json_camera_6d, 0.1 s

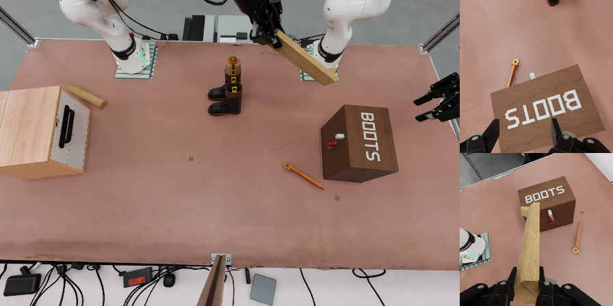R 122 -289 507, 59 30 75, -31 94 -13, 28. L 561 -126 598, -40 33 86, 37 -80 48, 65. Camera 936, 0 -32 -95
{"right": {"position": [0.122, -0.289, 0.507], "rotation": [0.745, 0.160, -0.647, -0.314, 0.941, -0.129], "gripper": 0.028}, "left": {"position": [0.561, -0.126, 0.598], "rotation": [-0.842, -0.502, -0.196, 0.365, -0.800, 0.476], "gripper": 0.065}}

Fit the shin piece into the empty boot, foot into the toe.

{"right": {"position": [0.117, -0.310, 0.505], "rotation": [0.828, -0.020, -0.560, -0.168, 0.944, -0.283], "gripper": 0.000}, "left": {"position": [0.575, -0.139, 0.599], "rotation": [-0.831, -0.525, -0.186, 0.390, -0.786, 0.479], "gripper": 0.065}}
